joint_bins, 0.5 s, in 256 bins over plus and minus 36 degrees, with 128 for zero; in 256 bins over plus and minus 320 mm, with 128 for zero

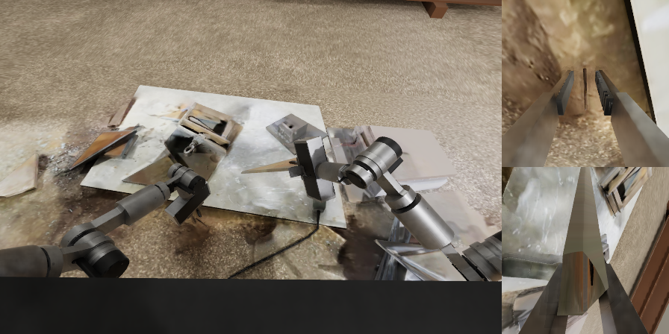R joints 138 -77 -133 -90 25 77 -66, 598 -124 268, 63 25 -73, 68 28 68, 9. L joints -118 -103 125 -38 -7 68 -88, 533 220 8, -1 0 -100, 81 -59 -1, 24. Torso joints 46. Base. Camera 148 -1 874, 59 1 -81, 1 -100 -1

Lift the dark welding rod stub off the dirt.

128 128 128 128 128 128 128 0 125 126 128 138 127 121 128 65 128 128 128 128
